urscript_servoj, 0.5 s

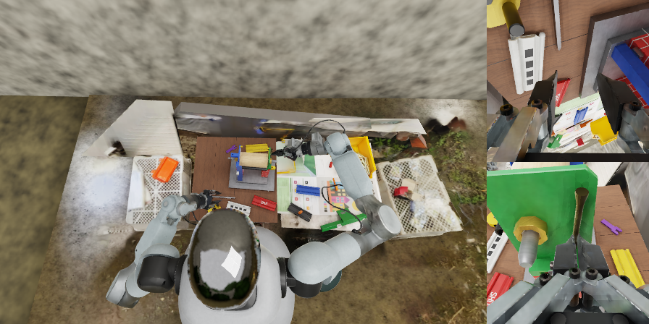R joints -10 33 -27 77 44 -5 -72, 487 -156 240, 1 87 -48, 99 -7 -9, 3. L joints 80 -56 -23 -128 -146 -12 -66, 299 93 112, 29 -55 -78, 92 -6 39, 34. Camera 63 -34 1337, 33 1 -94, 3 -100 0
servoj([-0.1775, 0.5758, -0.4717, 1.3409, 0.7596, -0.0883, -1.2575]) # right
rq_move(247) # right
servoj([1.3980, -0.9769, -0.3982, -2.2411, -2.5481, -0.2124, -1.1494]) # left
rq_move(160) # left

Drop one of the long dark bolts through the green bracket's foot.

servoj([-0.2043, 0.5228, -0.4973, 1.4152, 0.7492, -0.0004, -1.1660]) # right
rq_move(255) # right
rq_move(157) # left
